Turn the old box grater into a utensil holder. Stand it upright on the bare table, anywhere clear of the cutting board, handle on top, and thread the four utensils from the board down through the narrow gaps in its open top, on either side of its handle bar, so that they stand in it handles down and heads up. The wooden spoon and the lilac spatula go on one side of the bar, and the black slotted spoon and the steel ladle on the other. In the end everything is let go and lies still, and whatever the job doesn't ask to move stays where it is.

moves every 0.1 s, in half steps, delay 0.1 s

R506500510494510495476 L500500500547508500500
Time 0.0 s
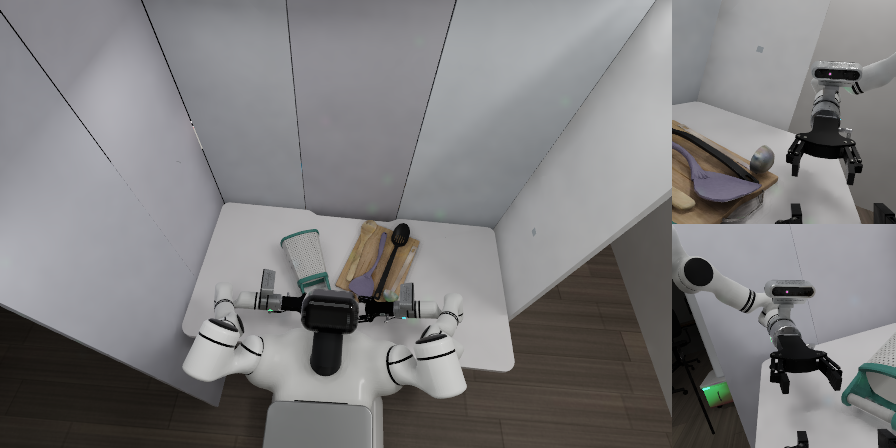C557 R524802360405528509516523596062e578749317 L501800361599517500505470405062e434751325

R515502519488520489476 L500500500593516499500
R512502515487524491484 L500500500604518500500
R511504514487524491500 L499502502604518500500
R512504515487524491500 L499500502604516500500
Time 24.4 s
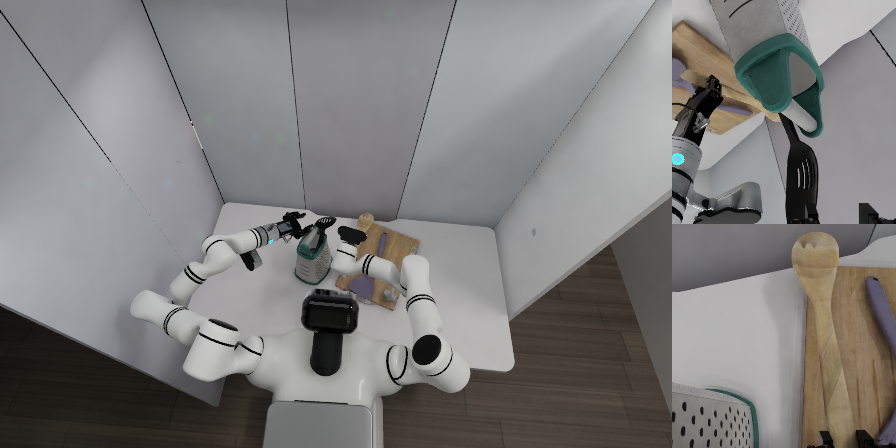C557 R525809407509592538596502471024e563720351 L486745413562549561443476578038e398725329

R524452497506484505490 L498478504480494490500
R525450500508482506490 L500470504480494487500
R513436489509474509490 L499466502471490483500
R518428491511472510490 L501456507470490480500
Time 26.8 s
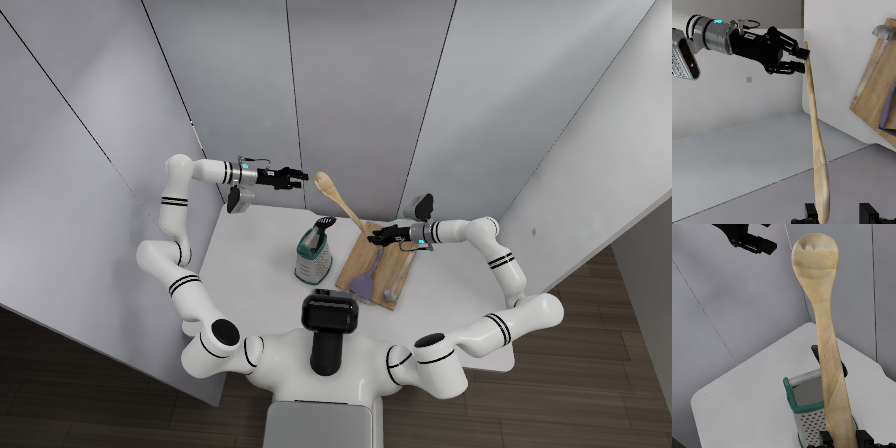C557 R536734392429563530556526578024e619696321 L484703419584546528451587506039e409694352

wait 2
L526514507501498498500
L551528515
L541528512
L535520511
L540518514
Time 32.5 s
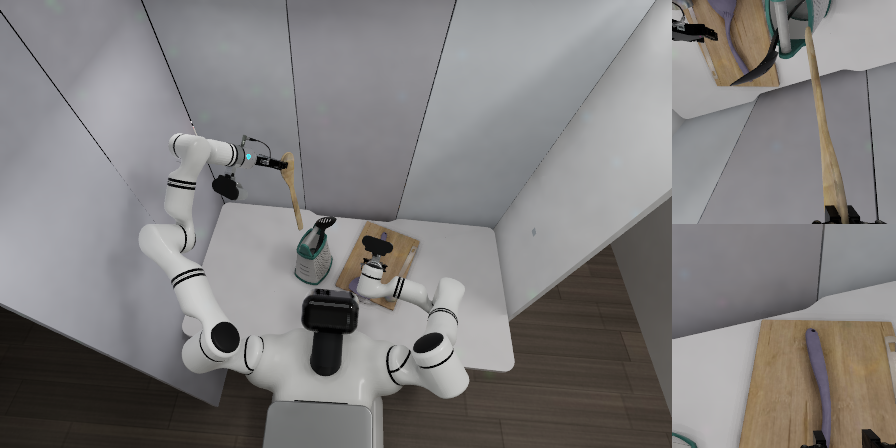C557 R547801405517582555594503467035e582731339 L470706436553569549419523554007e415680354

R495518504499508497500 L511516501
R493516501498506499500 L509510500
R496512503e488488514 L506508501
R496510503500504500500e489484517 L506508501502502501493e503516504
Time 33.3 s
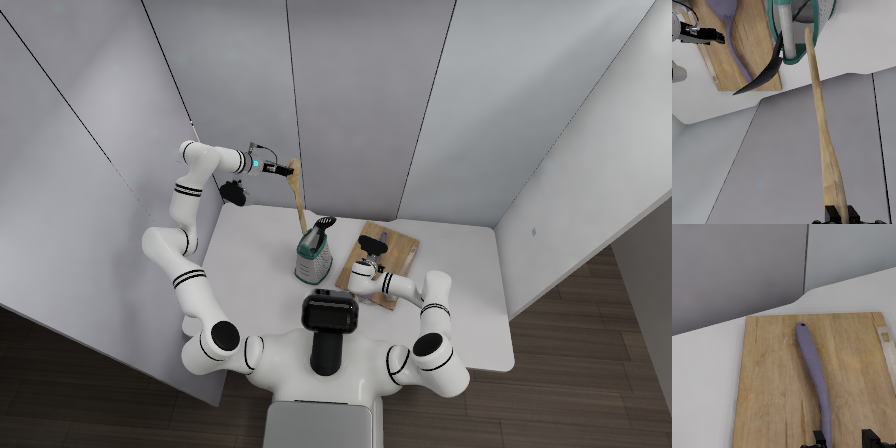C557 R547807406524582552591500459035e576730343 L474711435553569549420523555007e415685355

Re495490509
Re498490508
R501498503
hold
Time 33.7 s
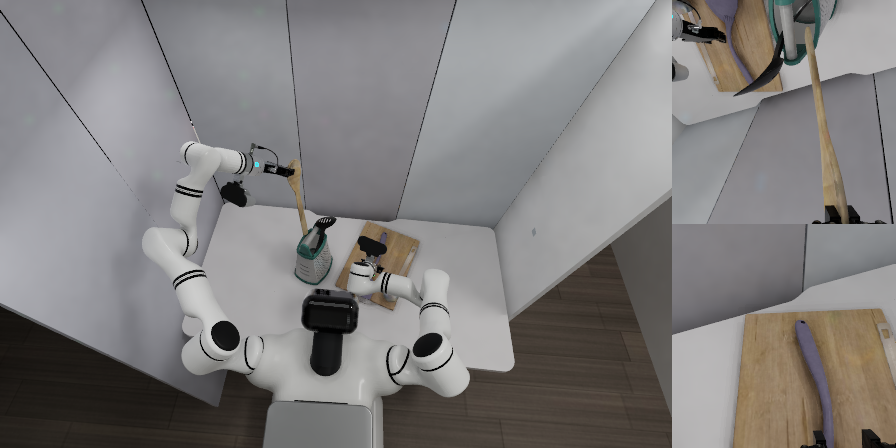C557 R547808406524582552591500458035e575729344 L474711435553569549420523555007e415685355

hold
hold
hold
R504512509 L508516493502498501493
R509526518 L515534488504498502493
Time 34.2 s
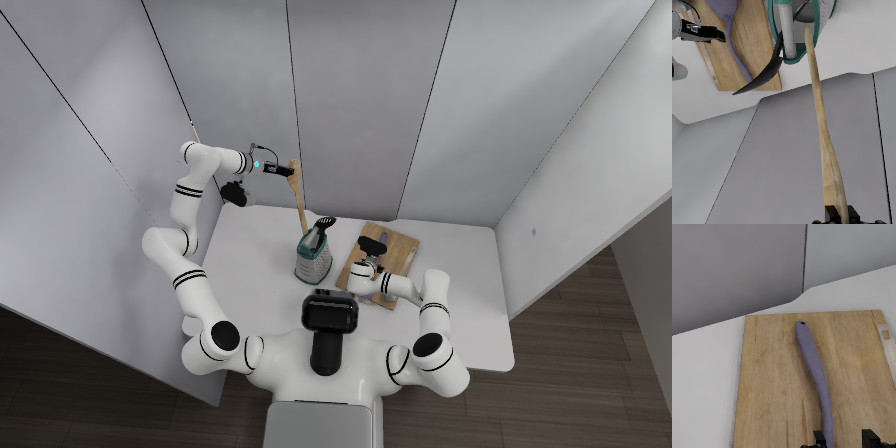C557 R547808406524582552591500458035e575729344 L474711435553569549420523555007e415685355

R510532521 L514552482
R508532520498500499500 L507558483501500503493
R509530518e485496508 L508562480503500504493
R504528518e485494508 L512566477503500504493
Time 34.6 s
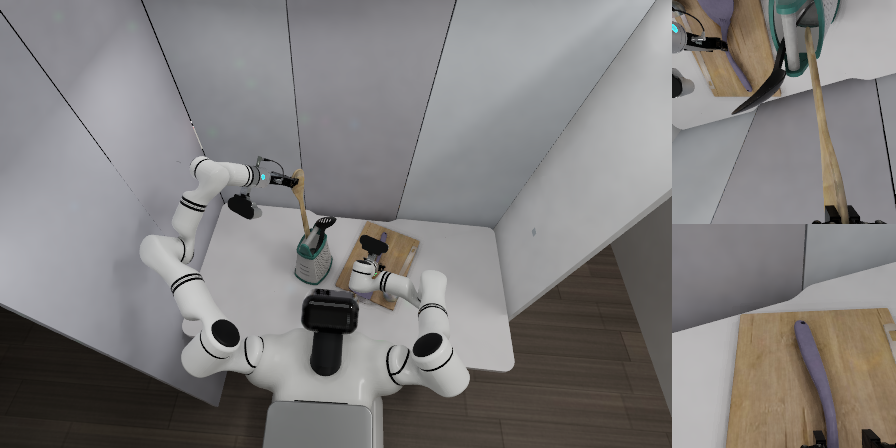C557 R549814411524582551591500458035e573730344 L477721432552568551419520555007e410693353

R504522518 L511570474502502505493
R504520513 L509570473
R500514504 L507542483
R501514507 L506546488501500503493
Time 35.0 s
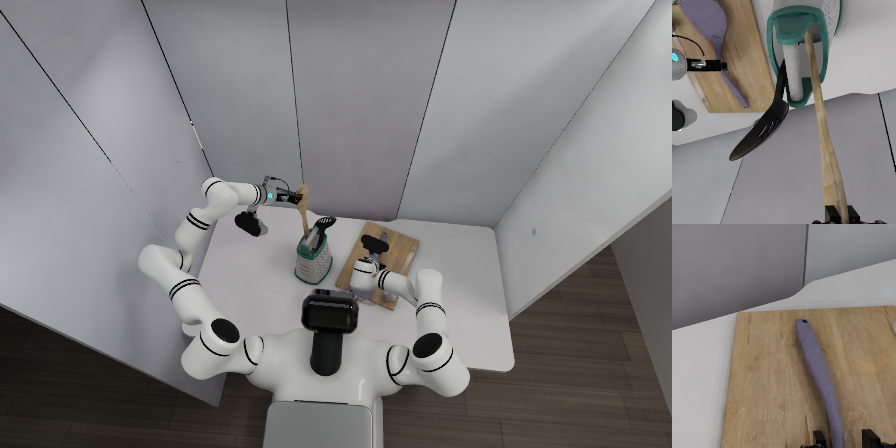C557 R551819414524582551591500458035e571730344 L479733427550569552419517556007e407702350

R503518511 L509556487504500505493
R503512506e489492508 L506548485
R499510506e489492508 L507544490502500501493e503540490
R502508513 L511556492504500502493e506548489
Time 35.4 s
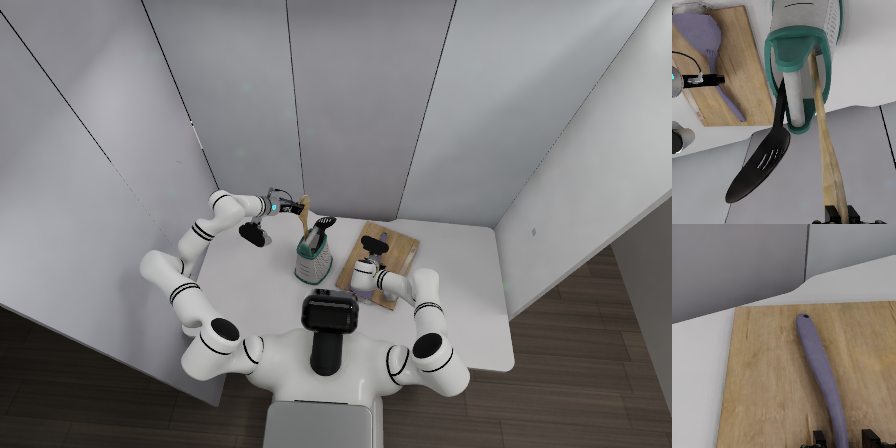C557 R551822415524582551591500458035e570730345 L481743425548569553418514556007e406707348

R503506506 L510550489
R496506503 L507540495501502503493
R501506503 L508540497
R501504503 L506548492501500503493
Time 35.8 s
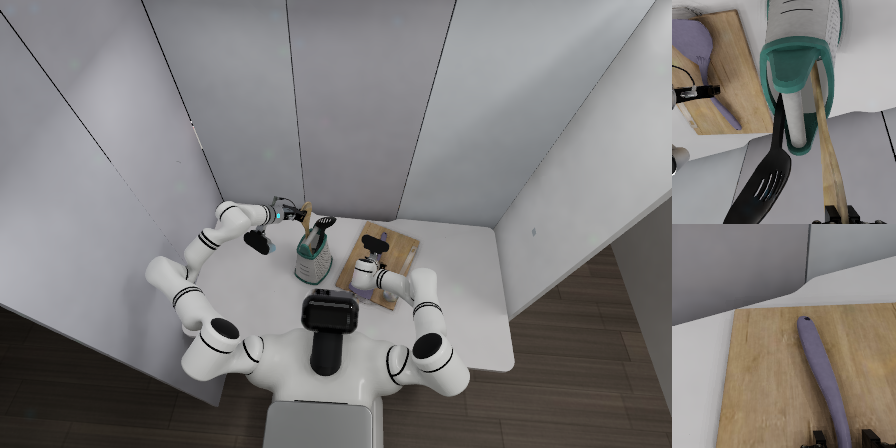C557 R552823416524582552591500458035e568730345 L482752425547570554418512557007e407714346

L505526496
R500502500 L505520496
R499504502 L504520497
L502524496499502502493
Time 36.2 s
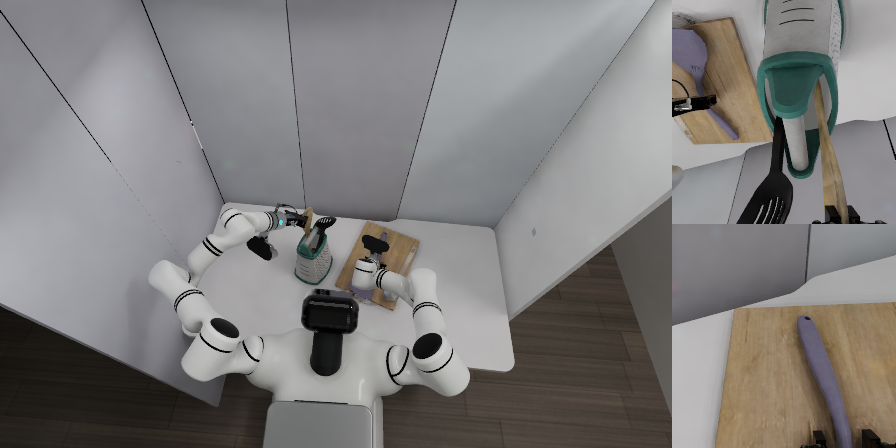C557 R552824417524582551591500458035e568730345 L483758424547570554418511557007e407718345

L502518496
R500502500e495492506 L501516498
Re494490508 L501514498
R502498505 L501512498502500501493
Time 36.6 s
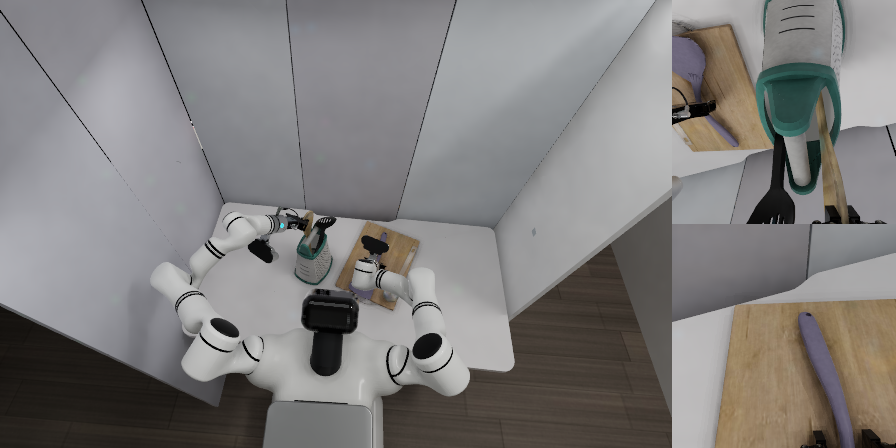C557 R551824416524582551591500458035e568729345 L483762423547570554419510557007e408720344

R504500505 L498512499
L501512498
L501508498
L500508496
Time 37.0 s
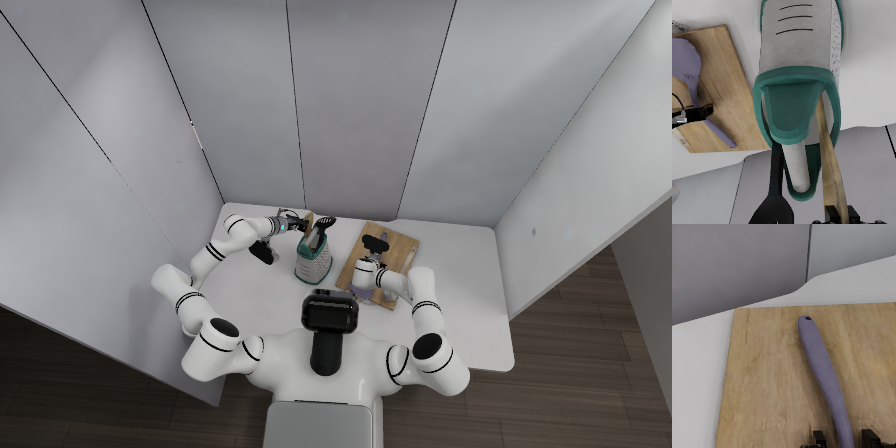C557 R552824417524582551591500458035e567729346 L484763424546570555419509557007e408721343

L500508496
L500508496
L498508495
L498508495
L498506495
L498506495
L498506495
L498506495
R500500500500502500465 L498506495497500501525
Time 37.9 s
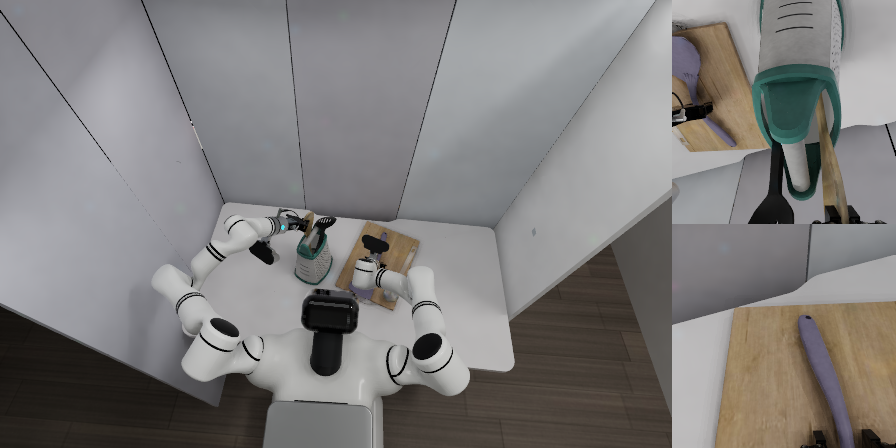C557 R552824417524582551591500458035e567728346 L484763424546569555419509557007e408721343

R500500500500502500465 L498506495497500501525
R496502498500500500478 L498502499500500500520
R496502498500500500489 L502494505503500499505
R496502498500500500489 L503494504
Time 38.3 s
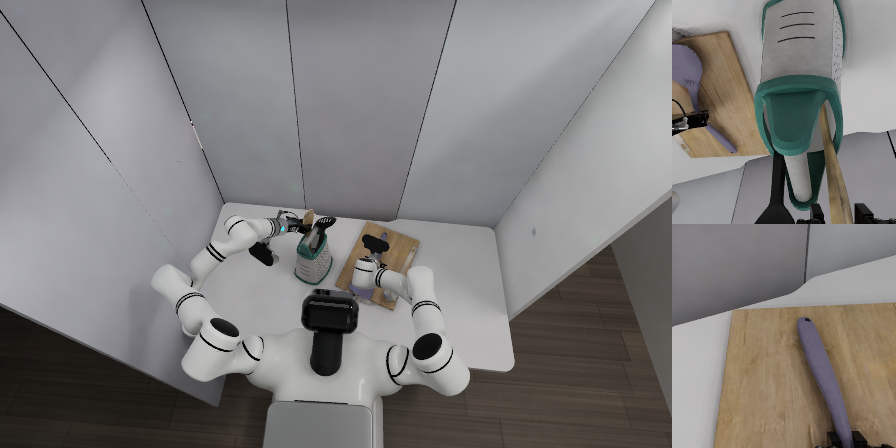C557 R552824417525582551590499457012e567728346 L483765423546571554419509557030e408721343

R497502496500500500489 L501496503
R499502497 L501496503
R498474499 L480464474
R500446500 L458430447
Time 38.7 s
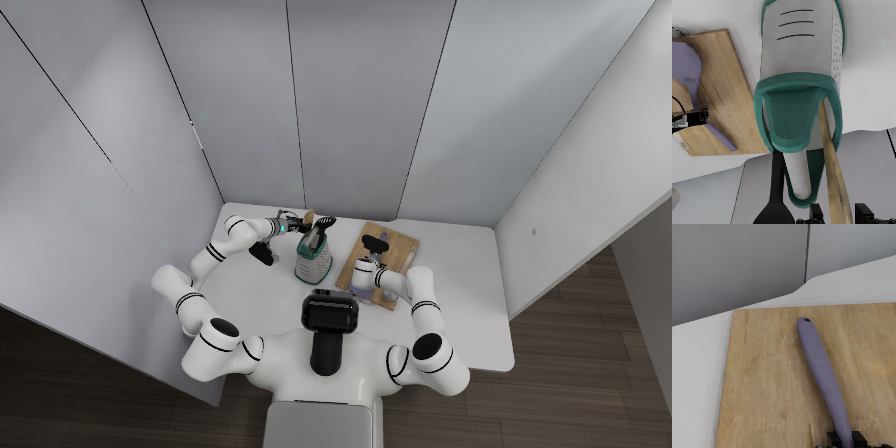C557 R551824417524582551591500458012e568728346 L483763422547570554419509558031e407720342

R511428506 L476430433504514505509
R518426505498500499490 L510444429509526509509
R515430492492498503490 L538458436510528507506
R519430485487496502490 L544470451511528506500
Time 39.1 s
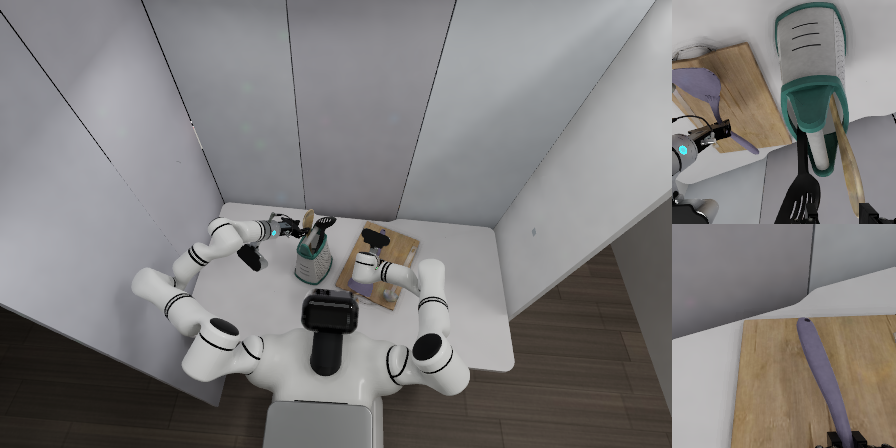C557 R550812415522584549591500459012e574722349 L483750409552568552426505567038e400714339

R519442485487496502490e539470502 L540478462507524504500
R517446484485496503490e537472499 L543474461507524504500
R519452472479494505490 L547472457511528506500
R516456477484496505490 L543476461509524505500
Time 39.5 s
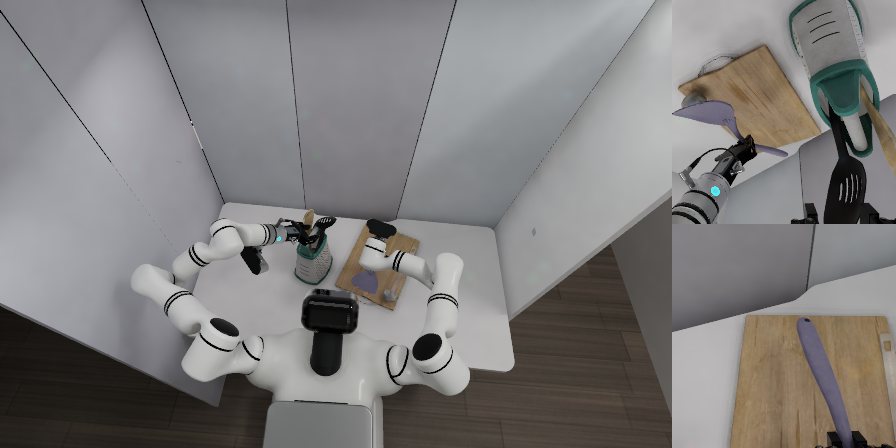C557 R551801410517590539593499464012e581715350 L492744401559567546440498580039e401711341

R517452480487496504490 L542476463506524505500
R514450473481492506490 L547474457508528506500
R516452479484494505490 L543474461509524505500e522494523
R516454479485496503490 L541476460509524505500e524494524
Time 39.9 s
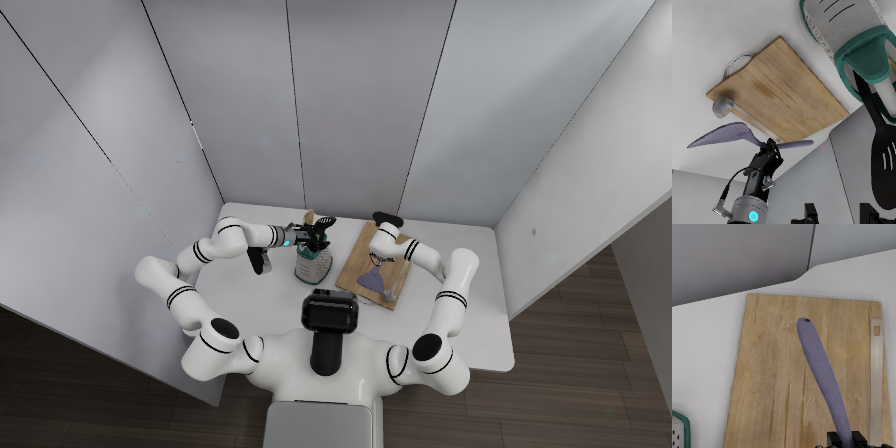C557 R552792404510596528595499469012e587708350 L501739393564567539455491589039e404708346

R512450472482494504490 L549476453509528505500
R511452479484496505490 L546476459507526504500
R514454478484496505490 L545478458507524504500
R512450472481494506490 L547476457509526505500
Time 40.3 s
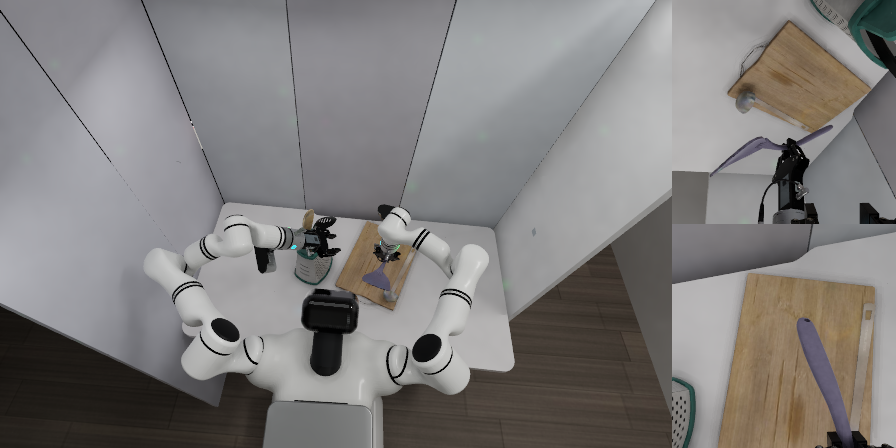C557 R554783398505599516597499474012e589701350 L510734385568566531472484595039e409706350

R512454477484494505490 L544478460509526505500
R510454476484494505490e498484504 L544476460509524505500
R509450469479492505490e494482503 L547476457508526506500
R509456473482494504490 L544476460506526505500
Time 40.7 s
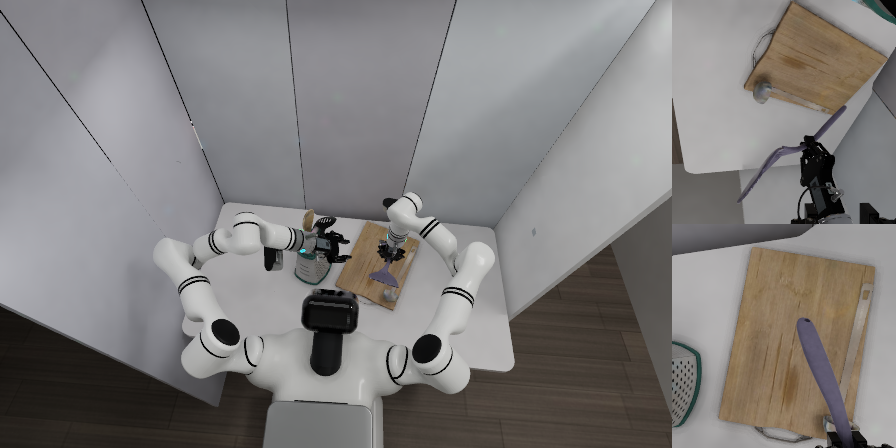C557 R555774392500600502598501480012e590697351 L519729377571567523490477597039e415701355

R508454475484494505490 L544476460507526504500
R509454473482494504490 L545478458509526505500
R508456475484496505490 L544480460507522504500
R503472486491496504490 L524488476503512504500
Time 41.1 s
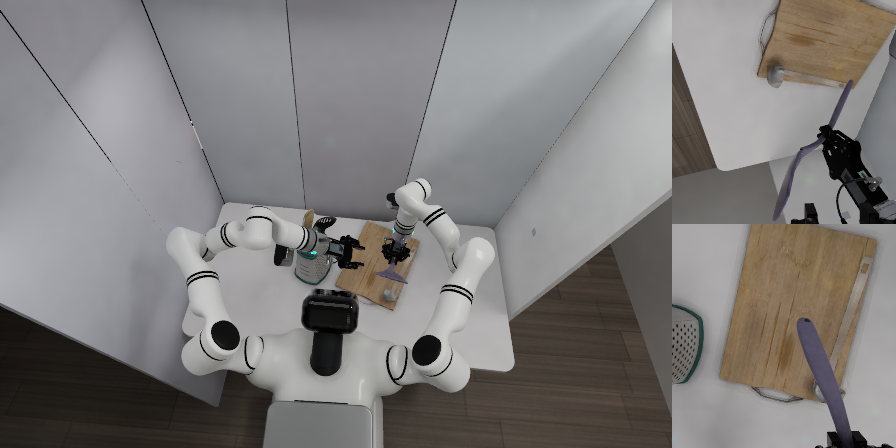C557 R556765386496599489599502484012e588693352 L528724369572567514508471595039e423696360

R506476489492498503490 L519492481503512504500
R505476487492498503490 L519492481504512505500
R504476488493496501490 L520490479504512502500
R505480491495496502490 L515492483504510502500e524498506
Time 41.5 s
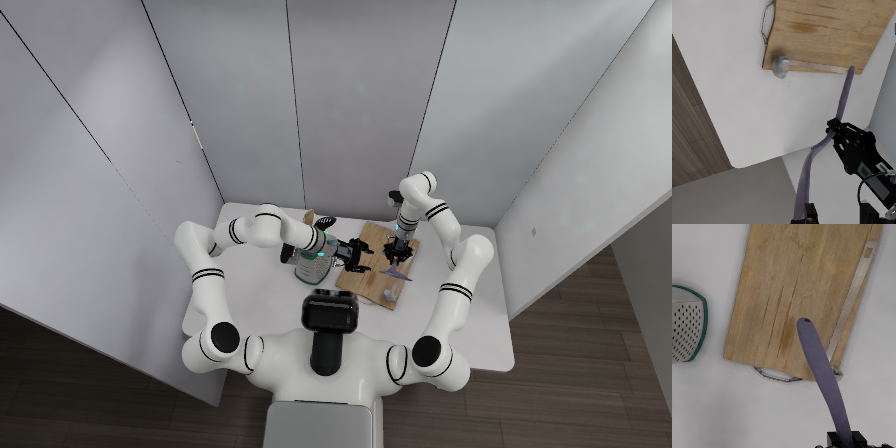C557 R557761383494598482599504487012e586690352 L533721365572568510517469593039e429693361

R504484493495498502490 L513494489501508503500
R505488494 L513496489502506501500
R503488495497500501490 L509496491502504501500
R503488495496498500490e498480499 L507498490502506501500
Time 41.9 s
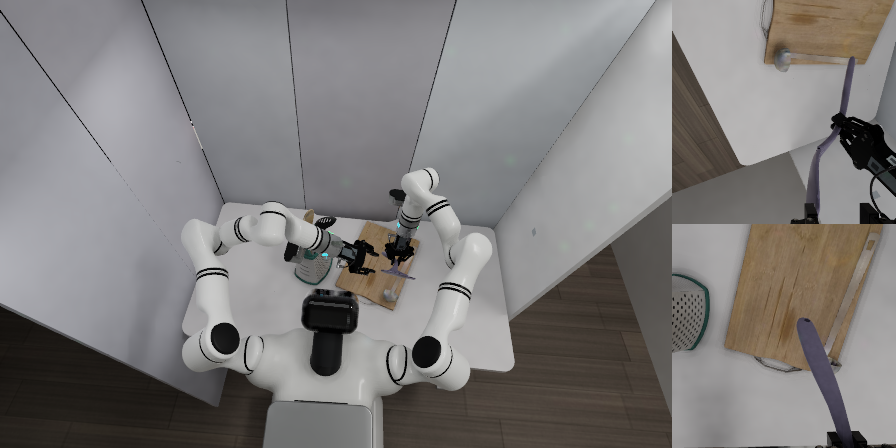C557 R557758382493597479599505488012e585688353 L535720362572569507522467592039e432692362

R505488496e496478500 L506498492
R500486500499500502490 L506498492501504503500
R504490500 L505498494
R505494498 L503500495
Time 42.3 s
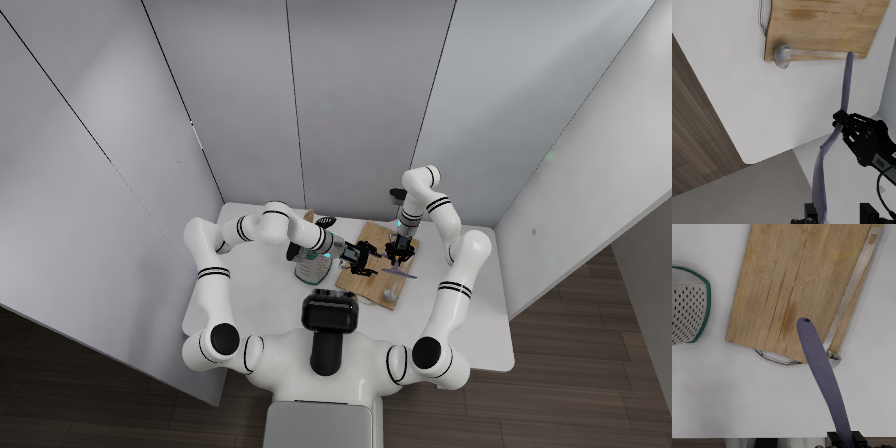C557 R557757381492597476599505489012e584686353 L537719361572569506525466591039e434691363

R503496499
R503498499
R504498500
R504498500
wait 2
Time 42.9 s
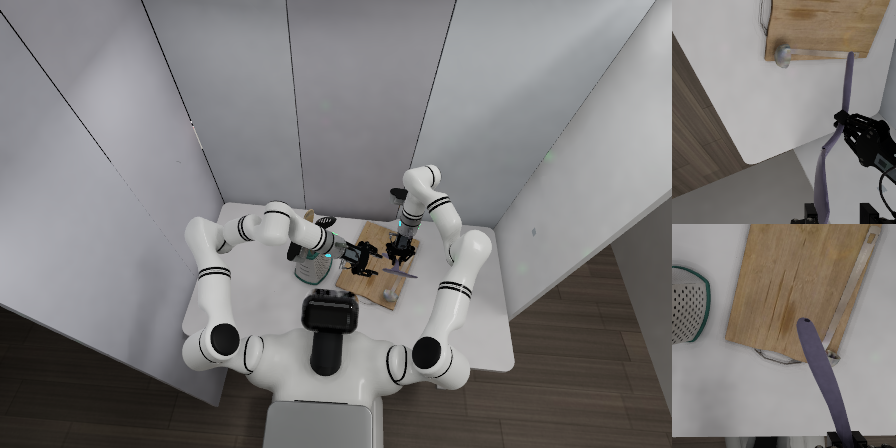C557 R557756381492597476599505489012e584686353 L537719361572570506525466591039e435691363

hold
L522520500500504500500
L543540500499506502500
L547540500
L543532500
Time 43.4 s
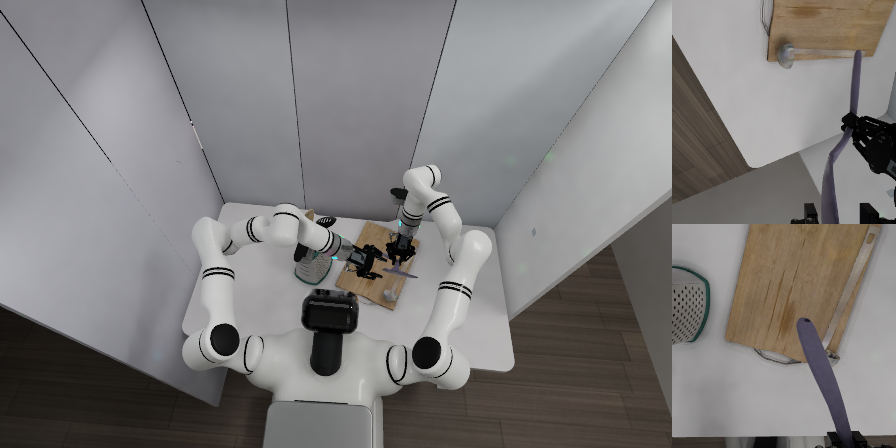C557 R557756381492597476599505489012e584686353 L542725360571571504528467590039e438693363

L530522502
L520514501
L510504503501500498460
Re500490500 L505500503501500498460
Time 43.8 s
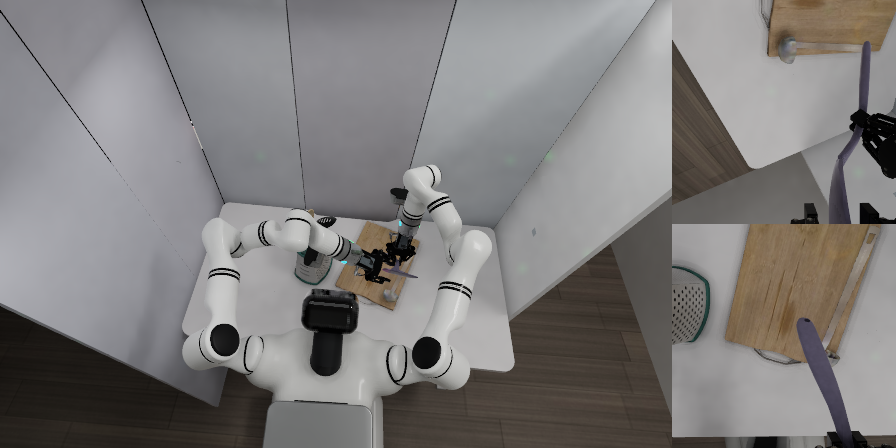C557 R557756381492597476599505489012e584686353 L547729360571571503528467590033e442696364

Re500490500 L503498504501498498473
R495498502 L501498503500498500493
R496498500 L500500500500500500495
R496500500 L500500500500500500495
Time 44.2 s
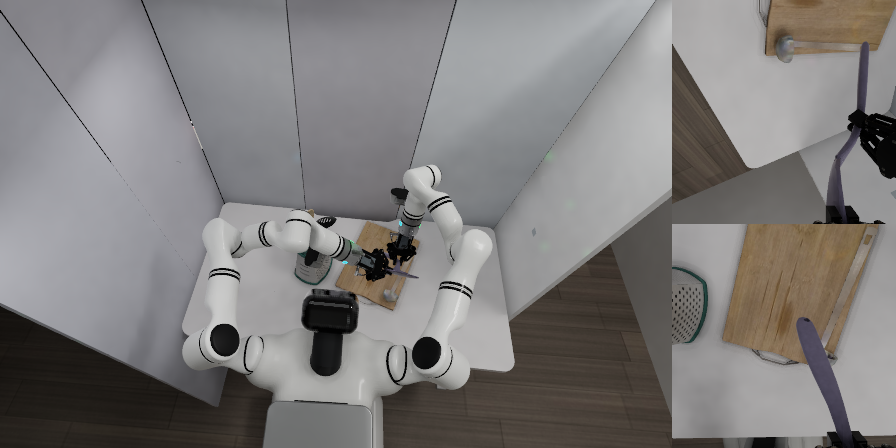C557 R558756381493597476599504489012e585685353 L547729361571570504528466590005e442696364

L499500502498500499495
hold
hold
R498500499500500500523
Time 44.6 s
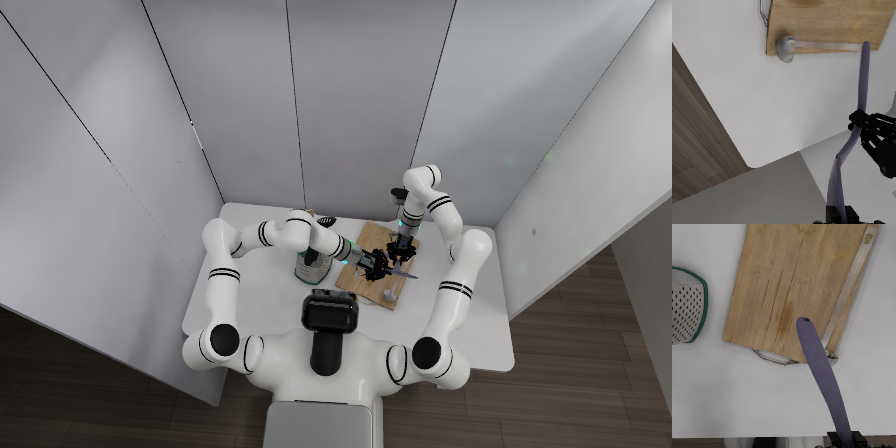C557 R558756381493597476599504488012e585685353 L547729361571570504528467590005e442697364

R498500499500500500523
R500500500500500500518
R506502501
R506502501
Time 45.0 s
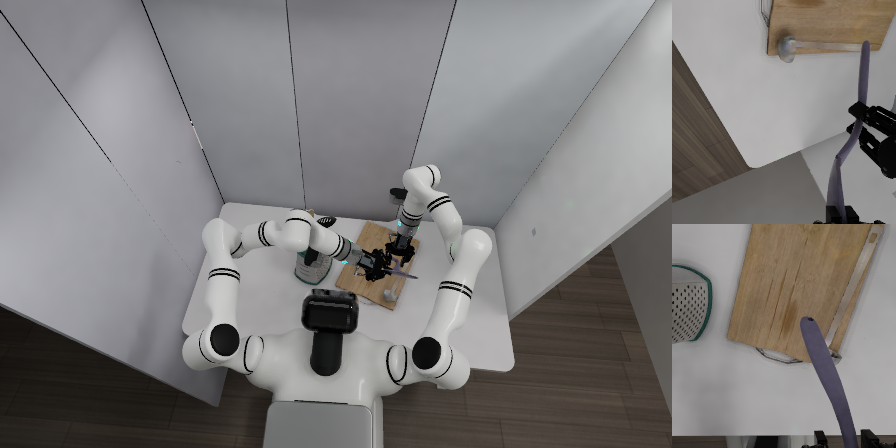C557 R557756380492597476599505489033e584684353 L547729361571570504528467590005e442697364

R504502500
hold
R503472506
R506442514
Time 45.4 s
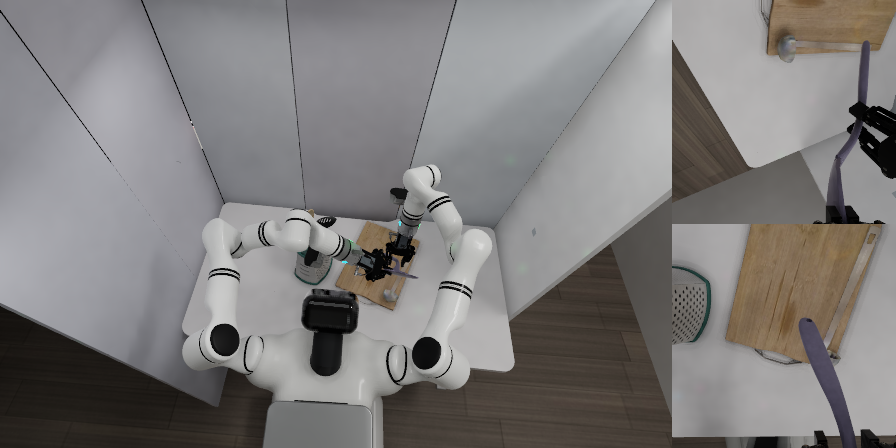C557 R557755381492597476599505488033e584684353 L547729361571570504528467590005e442697364

R502446514
R503474508503500499489 L476486508496492495495
R503494506504502497489 L450472514489484492495
R505496507504504497493 L433470521486480493495
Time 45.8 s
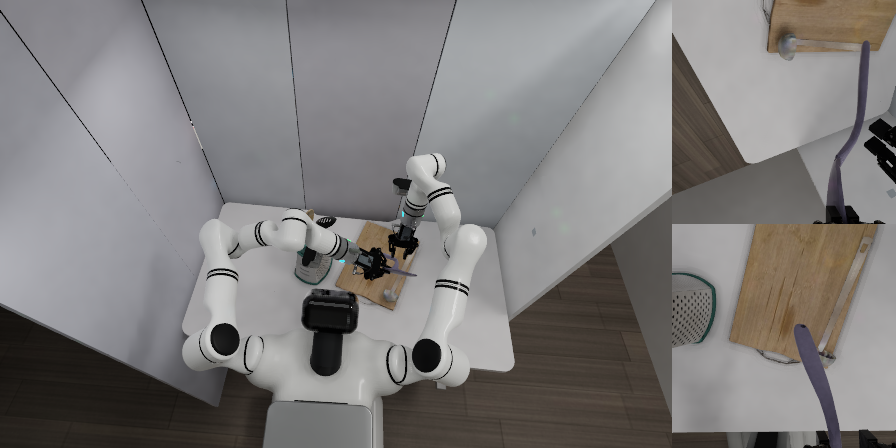C557 R558748383492597477599505488027e580679353 L544727361573568504523469592005e439697363

R503498504 L456486515493488496495
R503514504503504499500 L457486514493488496495
R503530504504506497500e524502492 L446476513489484492495
R505536503505506498500e530504491 L433472521487480491495e443514479
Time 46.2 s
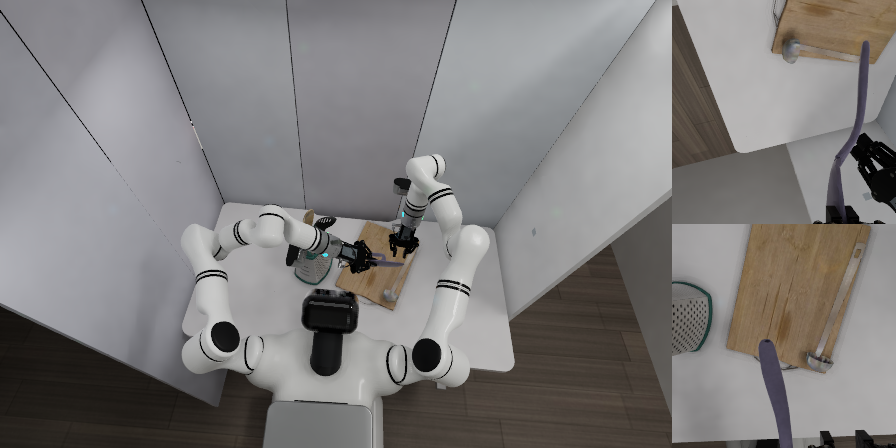C557 R559749384494598479599503486023e582679353 L535721364576564507512476596005e429698361

R499518502 L457488514490488497495e468512488
R504520502503504499500 L458488512490488497495
R501528503505506498500 L446474513488482494495
R504536502505506498500 L433472520486478493495
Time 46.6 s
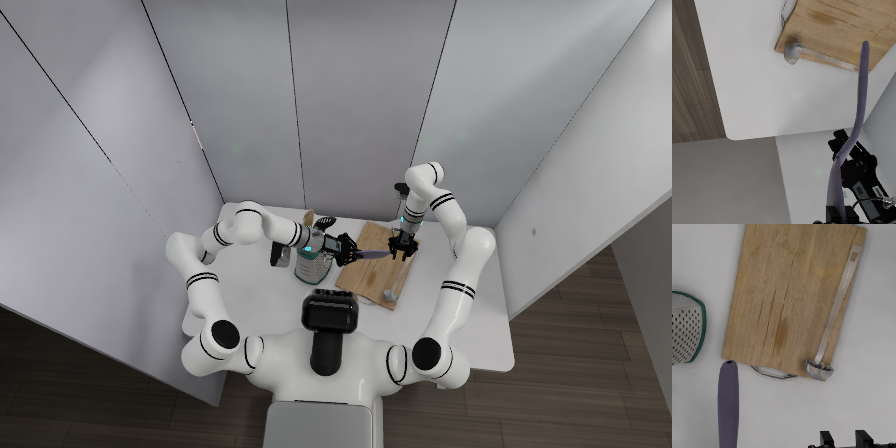C557 R559755384494598482598503483023e586681351 L525716367579561510500484599005e420700358

R506520501 L459488510491488495495
R506520501503504499500 L458488512491488495495
R504528502505506498500 L446476513488484494495
R505536503506508497500 L433474520486480493495
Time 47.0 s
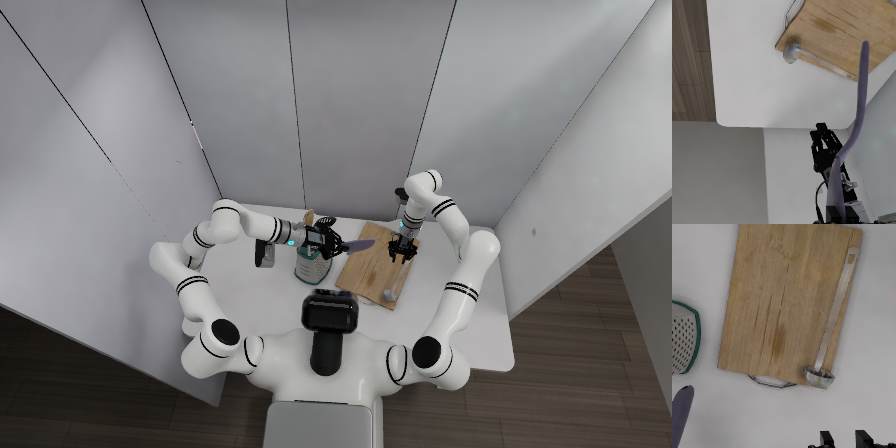C557 R560760385495599486598502480023e589683350 L515711370581557514488492599005e412701353

R505522503 L458488512491488495495
R504522502503504499500 L458488512490488497495
R504530502504504497500 L446474513488484494495
R506536501504506497500 L433470520486480493495e469504473
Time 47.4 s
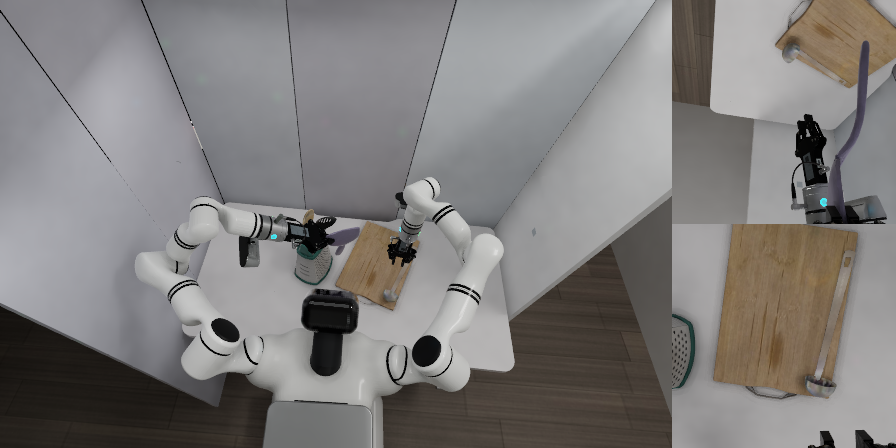C557 R560765385496599489597502476023e592685349 L505706373582555518478500597005e405701348

R503524499 L459488510490488497495e485506485
R503524499504504497500 L461488509489488494495
R502530501505506498500 L448476513487484491495
R504536502505506498500 L433472520484480492495
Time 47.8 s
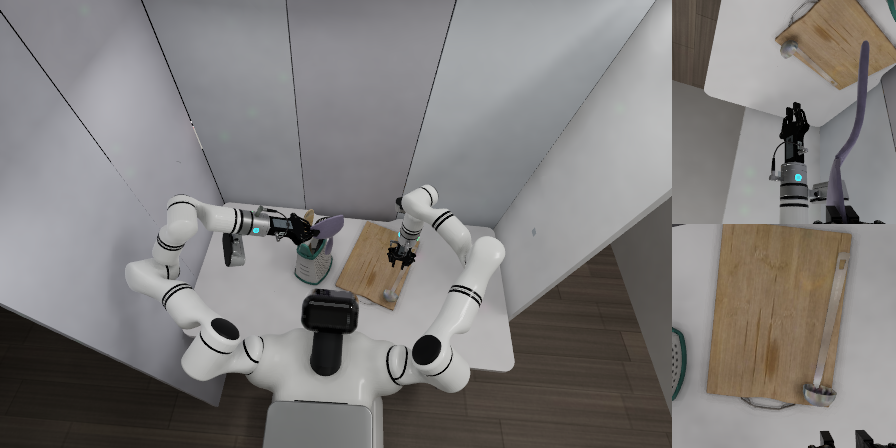C557 R561771385497600492596501473023e594688348 L495701376583552523468510594005e401701344

R504524500 L460486508490488497495
R500524500503502499500 L461486509491488495495
R502530501505504498500 L448476513486484493495
R504538500504506497500 L434472518484480492495
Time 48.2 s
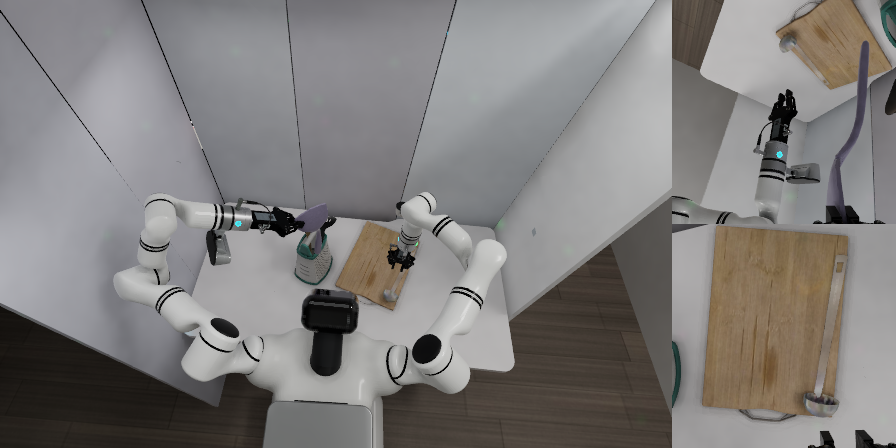C557 R562776386498600496595501470023e596690348 L486696379583549528458519589005e396700339

R503524499 L461484509491488495495
R500524500504504497500 L461488514491488495495
R502532501506506497500 L448482522486482493495
R503536499505504498500 L439482527484480492495
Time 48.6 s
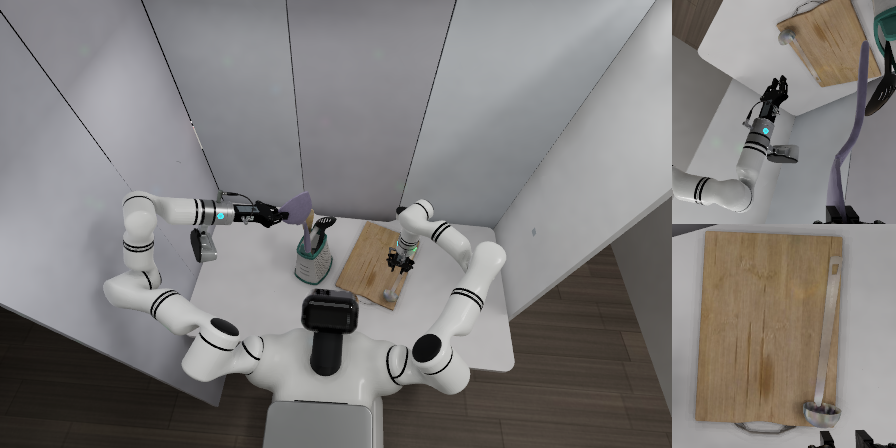C557 R563781386500600499594500466023e597693347 L476691383582547533450529582005e393698335

R503536499505504498500e505530494 L446494535486482493495
R502536501505506498500e505532496 L448502547484480492495
R501538498504506497500 L448506552484480492495
R502536501504506497500 L458516555487482491495e507510508
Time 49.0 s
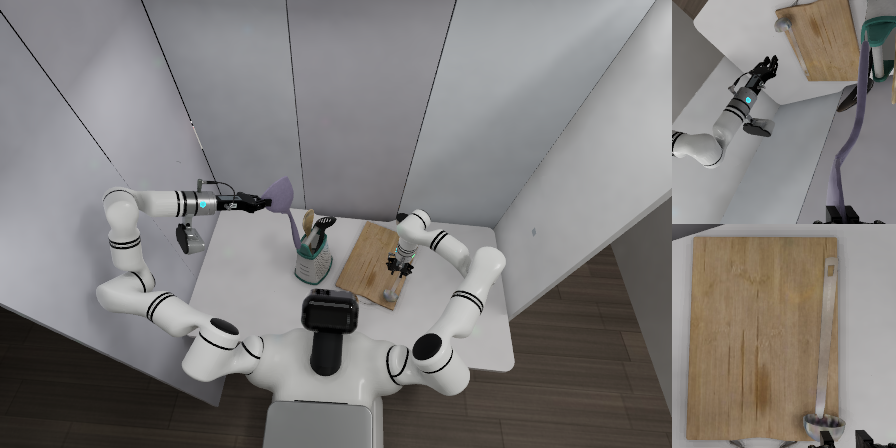C557 R564788387502600503593500462023e598698346 L464689391580545539442541570005e391697333

R500536500505506498500 L468526558488484494495e511516514
R501536498505506498500 L476528560488486494495
R501526498 L486516540494492495495
R500524500503502499500 L488518541494492495495
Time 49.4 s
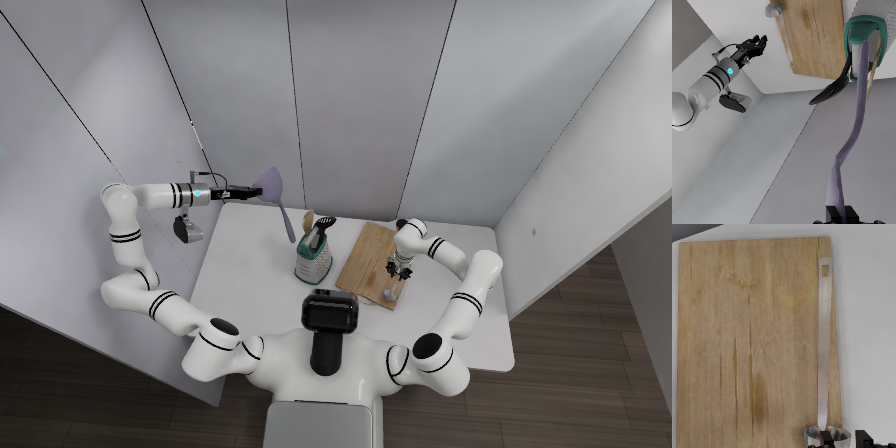C557 R564795387504600506591499458023e598701345 L457694403577545545436549559005e393698335

R501528503505504498500 L484528553492490494495
R501532498503504499500 L484528557492488494495
R499524497503504499500 L489520542494492495495
R501522498 L502522522495496497495
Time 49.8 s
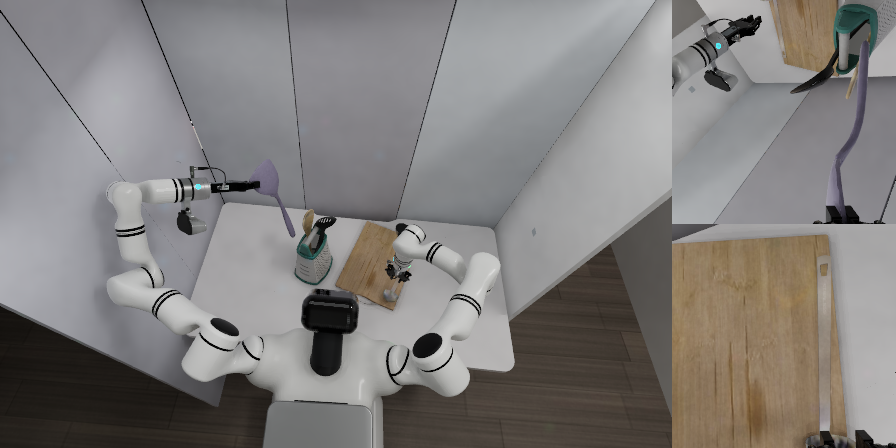C557 R565800388505599509590500456023e598704345 L454699413575545548434555552005e394700337

R500520500503502499500 L511528510
R500518500 L513530505498498499495
R498516499503502499500 L510526503
R498514499 L510522503
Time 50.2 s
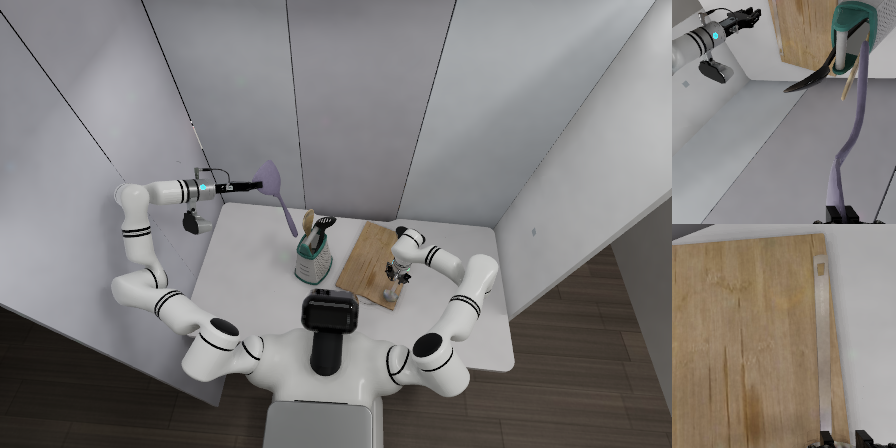C557 R565804388506599511589500454023e598706344 L455704416575545549434557549005e395703337

R499510497 L508516502498500499495
R498508499 L506514501
R501508498500502500500 L506512501
R499508497 L506512501498500499495
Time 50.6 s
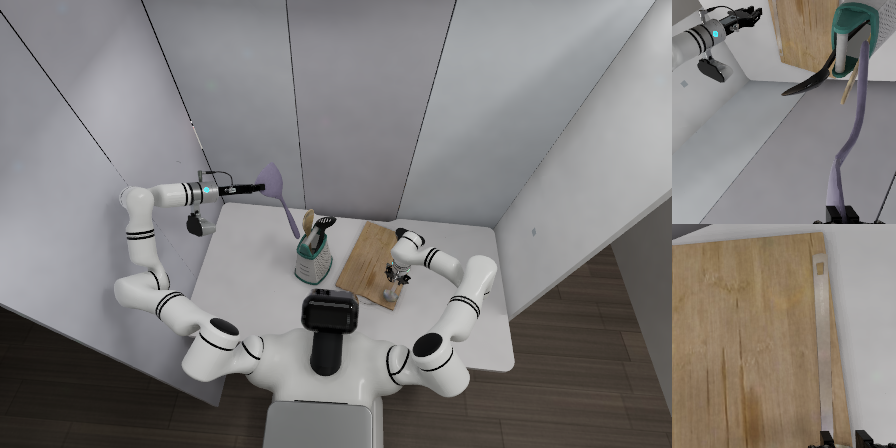C557 R565805388506599512588500453023e598707344 L456707416575545549434557548005e395706337

R501508498501502498500 L507512499
R498508499 L505512498
R496504498e500512496 L503508499
Re502510496
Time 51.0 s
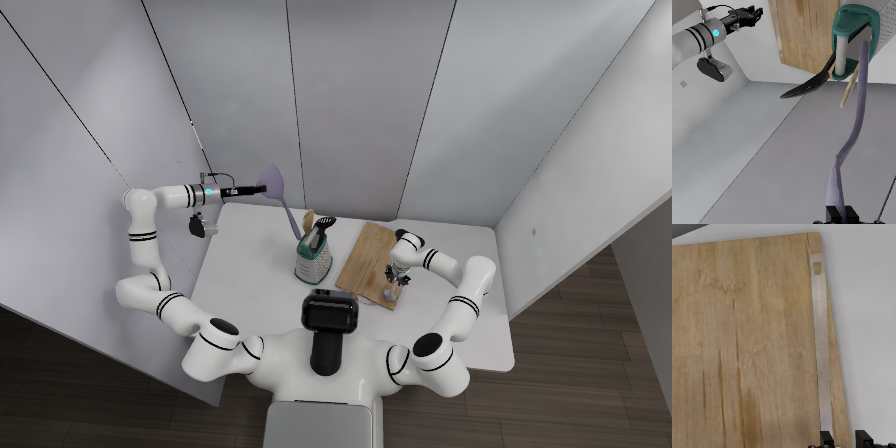C557 R565806388507599512588499452023e597708344 L456709417575545549434558548005e396707337

R499502497
hold
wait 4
R502516501 L512514490501498498495
R504530502 L524528481501496498495
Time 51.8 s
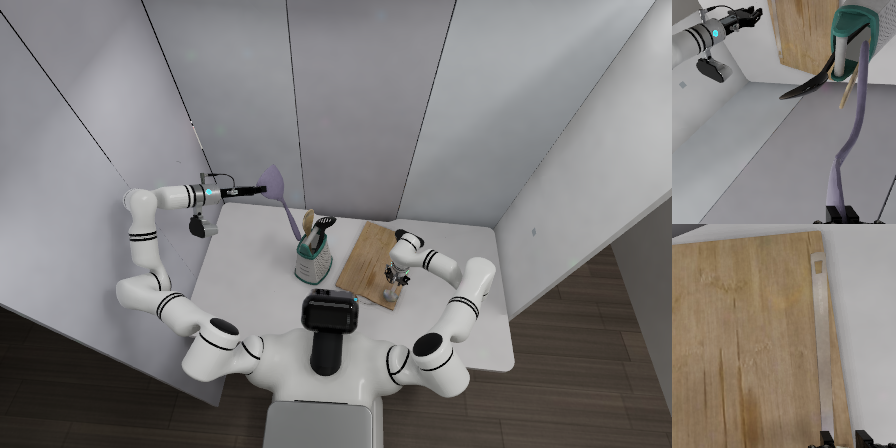C557 R565807388507599512588499452023e597710344 L457710416575544549434558548005e396708336

R504538502 L524546481
R503536504 L520552488502498501495
R501532503501498503500 L525558486502500505495
R501530503 L532560483501500507495
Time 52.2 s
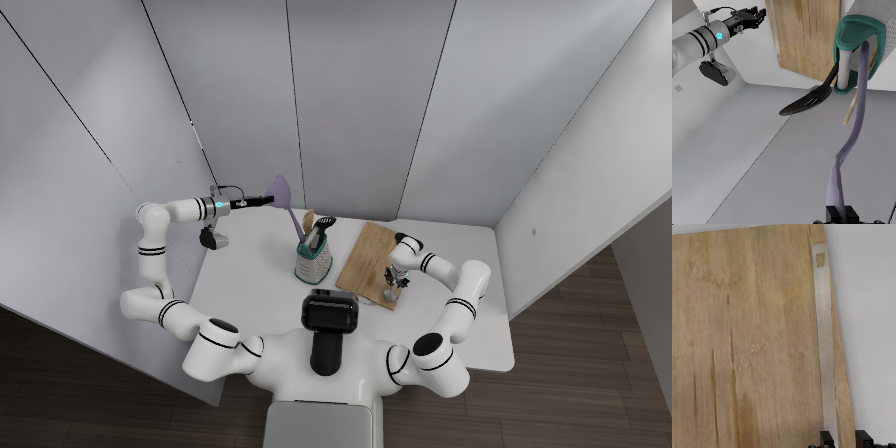C557 R566814389507599512588500453023e596713343 L462718413574544551433557548005e396717332

R504528502 L533560481501500507495
R502524501 L531562480501500507495
R500514500 L518540487
R501514503 L515540488503498504495
